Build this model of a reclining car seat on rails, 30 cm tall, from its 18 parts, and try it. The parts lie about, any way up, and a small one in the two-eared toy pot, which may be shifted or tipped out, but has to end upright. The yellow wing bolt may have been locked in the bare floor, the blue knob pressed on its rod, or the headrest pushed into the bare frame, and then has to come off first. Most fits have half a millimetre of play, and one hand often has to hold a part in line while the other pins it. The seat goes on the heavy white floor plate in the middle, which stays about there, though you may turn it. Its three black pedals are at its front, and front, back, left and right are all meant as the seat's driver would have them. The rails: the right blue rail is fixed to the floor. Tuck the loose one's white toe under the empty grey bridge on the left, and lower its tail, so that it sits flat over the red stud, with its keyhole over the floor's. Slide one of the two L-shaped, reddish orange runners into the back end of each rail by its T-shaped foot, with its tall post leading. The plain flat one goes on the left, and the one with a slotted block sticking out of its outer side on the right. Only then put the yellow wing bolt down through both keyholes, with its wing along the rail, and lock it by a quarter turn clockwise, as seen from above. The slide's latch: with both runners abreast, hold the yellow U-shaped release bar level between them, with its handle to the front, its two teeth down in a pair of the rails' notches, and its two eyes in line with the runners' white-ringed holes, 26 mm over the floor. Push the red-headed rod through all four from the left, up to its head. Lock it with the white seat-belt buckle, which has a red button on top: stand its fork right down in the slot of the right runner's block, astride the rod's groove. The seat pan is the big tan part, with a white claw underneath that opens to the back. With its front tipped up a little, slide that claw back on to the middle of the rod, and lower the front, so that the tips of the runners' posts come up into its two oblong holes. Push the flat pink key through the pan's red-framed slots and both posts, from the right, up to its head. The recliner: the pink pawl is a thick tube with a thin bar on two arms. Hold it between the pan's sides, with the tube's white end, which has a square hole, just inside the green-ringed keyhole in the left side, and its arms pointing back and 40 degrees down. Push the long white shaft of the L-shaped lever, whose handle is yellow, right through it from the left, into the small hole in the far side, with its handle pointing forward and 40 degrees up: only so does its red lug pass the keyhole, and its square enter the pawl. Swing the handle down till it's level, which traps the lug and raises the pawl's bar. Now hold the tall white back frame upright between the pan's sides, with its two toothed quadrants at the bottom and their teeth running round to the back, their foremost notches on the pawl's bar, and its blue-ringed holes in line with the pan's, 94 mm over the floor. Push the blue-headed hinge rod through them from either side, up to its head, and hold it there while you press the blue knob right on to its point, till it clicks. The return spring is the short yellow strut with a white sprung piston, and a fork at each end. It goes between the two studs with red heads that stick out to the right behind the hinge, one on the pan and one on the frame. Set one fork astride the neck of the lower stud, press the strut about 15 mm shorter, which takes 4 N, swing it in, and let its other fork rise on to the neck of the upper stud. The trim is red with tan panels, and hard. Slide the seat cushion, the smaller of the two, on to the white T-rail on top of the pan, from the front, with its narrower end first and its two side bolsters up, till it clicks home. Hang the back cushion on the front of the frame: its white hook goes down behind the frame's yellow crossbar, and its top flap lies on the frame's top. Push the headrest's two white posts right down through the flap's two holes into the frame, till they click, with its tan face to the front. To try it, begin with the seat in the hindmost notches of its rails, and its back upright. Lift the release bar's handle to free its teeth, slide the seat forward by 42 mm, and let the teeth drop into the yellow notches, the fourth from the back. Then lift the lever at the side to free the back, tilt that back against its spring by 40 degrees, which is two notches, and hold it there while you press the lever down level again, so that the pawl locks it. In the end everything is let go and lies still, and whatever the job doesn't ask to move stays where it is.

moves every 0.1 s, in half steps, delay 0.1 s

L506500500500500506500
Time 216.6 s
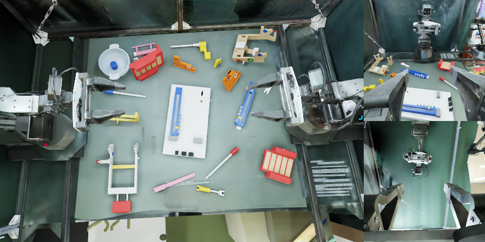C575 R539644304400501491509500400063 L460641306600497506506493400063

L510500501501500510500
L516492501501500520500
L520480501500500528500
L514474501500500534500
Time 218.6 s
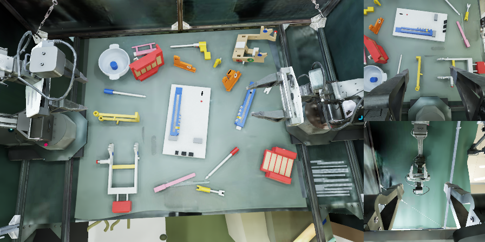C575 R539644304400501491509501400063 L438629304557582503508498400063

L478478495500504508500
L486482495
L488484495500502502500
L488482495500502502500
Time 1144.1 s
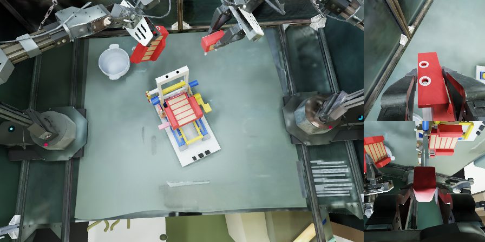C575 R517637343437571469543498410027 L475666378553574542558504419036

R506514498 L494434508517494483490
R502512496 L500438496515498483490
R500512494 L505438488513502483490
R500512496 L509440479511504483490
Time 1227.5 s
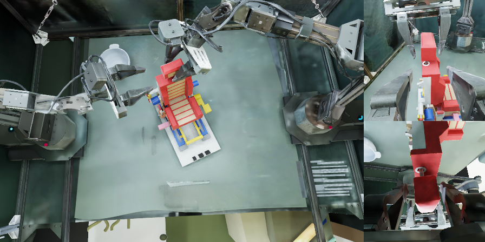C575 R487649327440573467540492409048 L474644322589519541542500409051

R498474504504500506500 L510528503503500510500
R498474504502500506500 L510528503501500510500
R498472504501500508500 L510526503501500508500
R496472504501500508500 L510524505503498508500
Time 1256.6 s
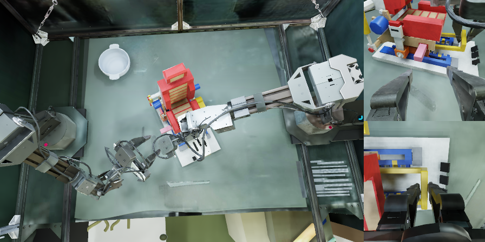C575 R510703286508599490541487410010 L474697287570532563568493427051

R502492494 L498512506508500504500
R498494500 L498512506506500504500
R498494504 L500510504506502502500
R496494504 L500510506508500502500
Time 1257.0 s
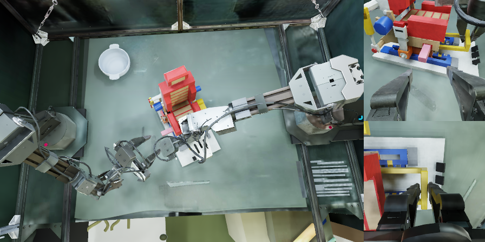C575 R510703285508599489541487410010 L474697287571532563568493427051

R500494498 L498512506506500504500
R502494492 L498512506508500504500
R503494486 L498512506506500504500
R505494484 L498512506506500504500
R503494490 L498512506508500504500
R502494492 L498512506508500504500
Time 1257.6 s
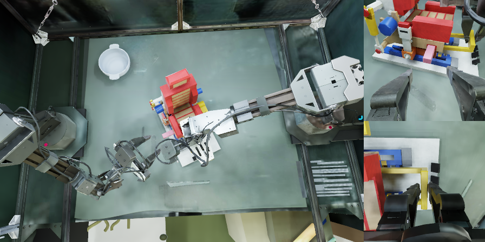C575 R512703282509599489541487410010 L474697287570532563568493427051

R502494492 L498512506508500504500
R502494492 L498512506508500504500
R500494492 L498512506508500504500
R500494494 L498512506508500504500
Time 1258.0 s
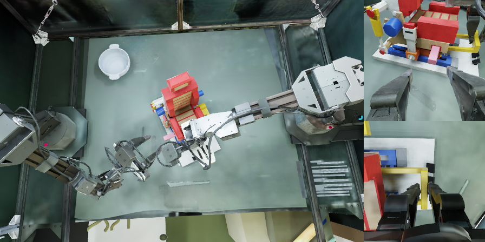C575 R513702280509599489541487410010 L474697287570532564569493428051

R500494494 L498512506508502504500
R498494498 L500510504506500502500
R498494500 L500510504506502502500
R496494504 L498510506506500504500
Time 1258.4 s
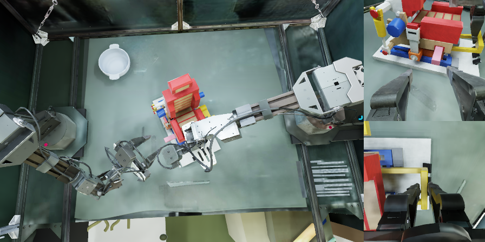C575 R513702279509599489541487410010 L474697287570532564568494427051

R496494504 L498510504506500504500
R496496506 L498510506506500502500
R496496506 L498510504506500502500
R496496504 L500508504
R496496506 L498510504506502502500
R498496504 L500508504
R496494504 L498510504
R498496504 L498510504
R496494502 L498510504
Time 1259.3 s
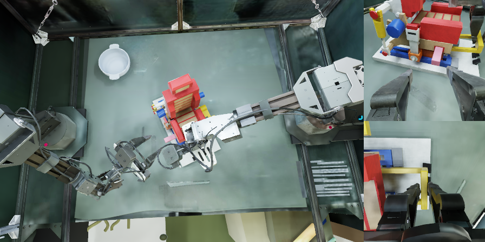C575 R513702279508599489541487410010 L474697287571531564568494427051

R498496502 L498510504
R496496502 L498510504
R498496504 L498510504
R496496504 L498510504
R496496506 L498510504
R496496508 L498508504
R493498510502502504491 L498508504
R493500512 L498506504
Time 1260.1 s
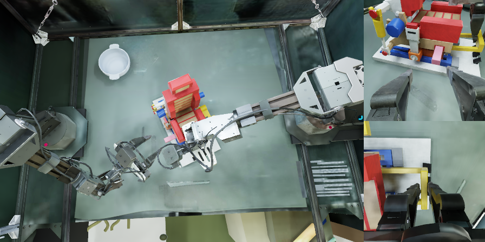C575 R513702279508599489541487410010 L474698287571531564568495427051

R493500514 L498506504
R493500516504500502491 L498506504
R493500516 L498506504
R491500513 L498506504
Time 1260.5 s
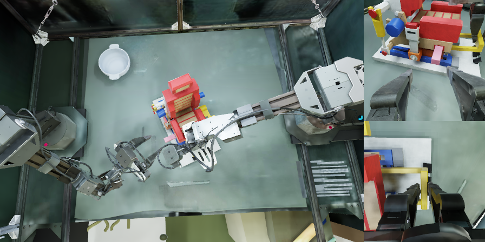C575 R513703279508599490541488410010 L474698287571531564568495427051

R493498514 L498506504
R493498516 L498504504
R493498514 L498504504
R493498514 L498502504
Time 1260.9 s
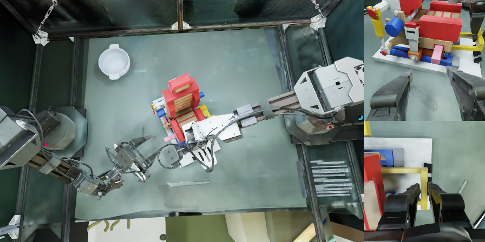C575 R513703279507599490541488410010 L474698288571531564568496427051

R493498514 L498502504
R491498513 L498502504
R493498512 L498502502
R493498510 L498500504
R493500510
R495500510
R493498510
R494498508
R494498508
R493498510
R496500508
R496500508
R494498508
R496500508
R493502512
R491502513504502502491
R493504516506504504491
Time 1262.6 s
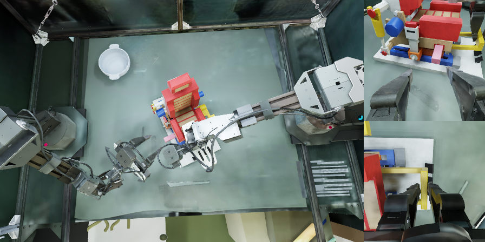C575 R513703280507599491542489410010 L474698288571531564568497427051

R493508512508502504491
R495510510508502504491
R500510504508500502491
R500508504
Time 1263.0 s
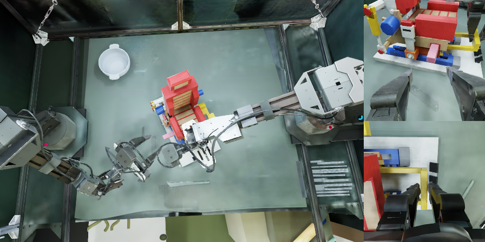C575 R512703281504600495541494409010 L474698288571531564568497427051

R502508504
R502508504
R502508502
R500508504
R500508504
R500508504
R502508504
R502508502
R502508504
R502508504
R502508504
R500506502
R502508502
R502506502
R500508502
R502508504
R500506504
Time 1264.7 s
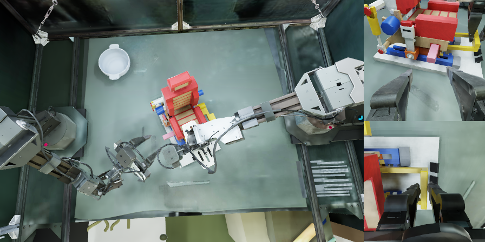C575 R512703281503600496541495409010 L474698288571531564568497427051

R502508502
R502508502
R502508500
R504508500
R504508500
R504508498
R506510496
R506510496502500500490
R508510495
R508510493
R508510493
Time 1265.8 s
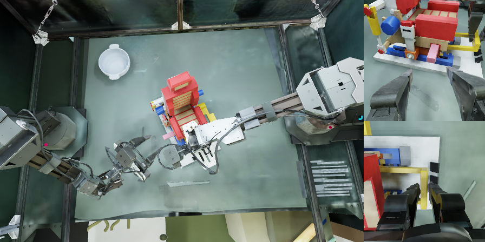C575 R512703281502600497541497409010 L474698288571531564568497427051

R508510495
R508510493
R508510493
R508510495
R508510493
R508510493
R508510495
R508510495
R508510495
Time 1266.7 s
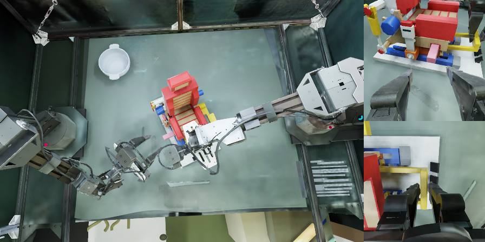C575 R512704281502600498542497409010 L474698288571531564568497427051

R502506496
R504506496
R502506496
R504506496
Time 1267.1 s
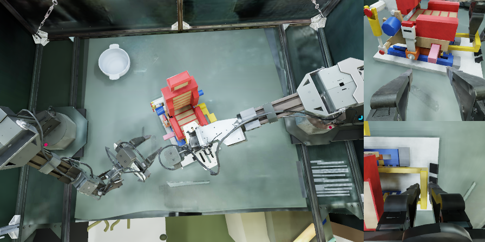C575 R512704281502600498542497409010 L474698288571531564568497427051

R504506496
R504506496
R504506496
R504506496
R502506496
R502506496
R502504498
R502502498
R502502498
R500502498
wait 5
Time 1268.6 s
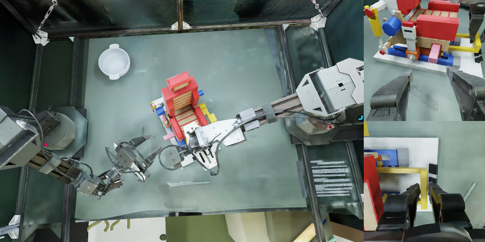C575 R512705281503600498541497409010 L474698288571531564568497427051

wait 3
R500504498504500500490
R500504498506500502490
R500508500508500502490
R500510498508500504490
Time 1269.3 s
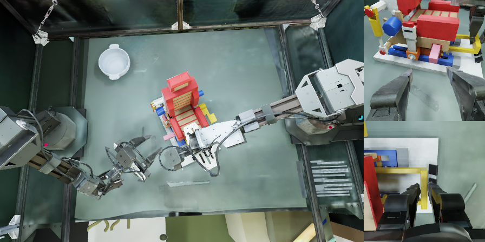C575 R513706281502600500541499409010 L474698288571531564568497427051

R498508500508500504490
R500508500508500504490
R500506500506500502490
hold
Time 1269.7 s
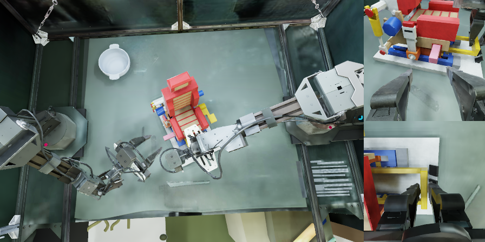C575 R513707281500600504541503409010 L474698288571531564568497427051

hold
hold
hold
hold
hold
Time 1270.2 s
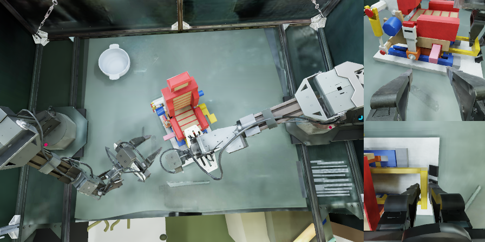C575 R513707281500600504541504409010 L474698288571531564568497427051

hold
R500498500500500500520
R500498500500500502520
R500498500500500500515
R498498506
R496496506
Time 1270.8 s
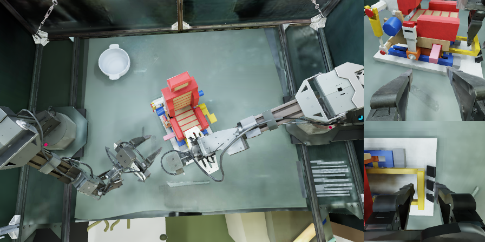C575 R513708280501600505541504409028 L474698288571531564568497427051

R496496508
R494496508
R494496506
R494496508
R494498508
R494496506
R494496508
R494498508
R494498508
R494496508
R494498508
R494496508
R494498506
R494498508
R494498506
R494496508
R494496508
R494484508 L498490498500498500508
R494472506 L496480498500498500508
R492452507 L494460500498498504505
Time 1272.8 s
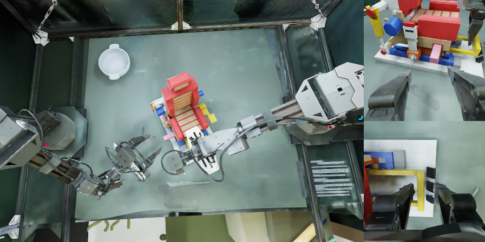C575 R514707280503600505541504409028 L473697288570531565569497427058

R488434505498500506500 L494444500498498504500
R502418506495500516500 L495444510495492512500
R516408505491500521500 L501452522495488520500
R514432505493498518500 L505468518493490514500
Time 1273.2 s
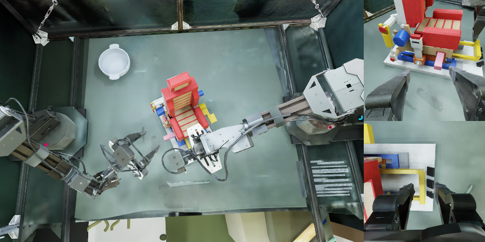C575 R516697280498600504541504409028 L471689290565537567571504429059

R531452516491498521525 L508470525489490517500
R547458525486498529525 L510466527486490525500
R535462524488500525513 L511470521487490517500
R536474534486500525500 L513462521483494517500
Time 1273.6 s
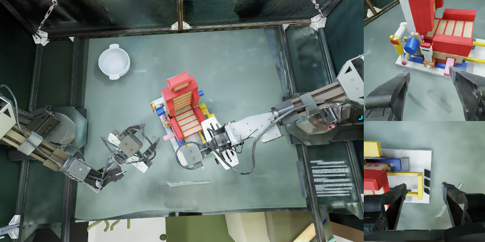C575 R523690282485599498542504409053 L472685296554548569574511434059

R547486549486500529500 L515454521481500521500
R537486542488502527500 L517458517483500515500
R531496550486502529500 L519446519479504513500
R528504558484500533500 L521434517477510515500
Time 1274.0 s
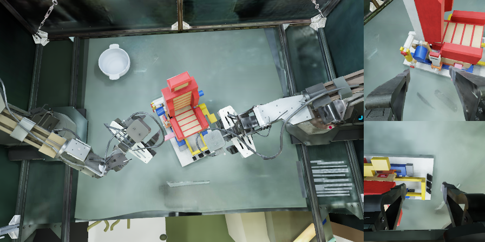C575 R531688288471595490544504410053 L472679300547561564571516432059

R517504549488502525500 L519444513480508507500
R507506547491506521500 L521440513482510501500
R507512543489502521500 L523428509482516501500
R503510546491504519500 L523428511484516499500
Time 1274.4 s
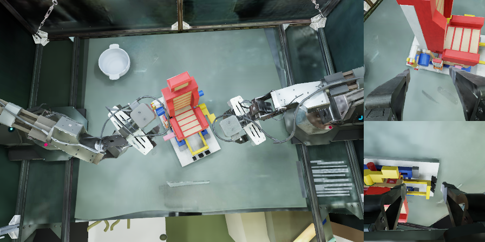C575 R534690295457588482545504411053 L474669303546570554565514425059

R501510546491506517500 L523424517484518493500
R502510538491504517500 L525422516485522489500
R500508534491506513500 L525426514487520487500
R492512538491508511500 L525438520491522483500
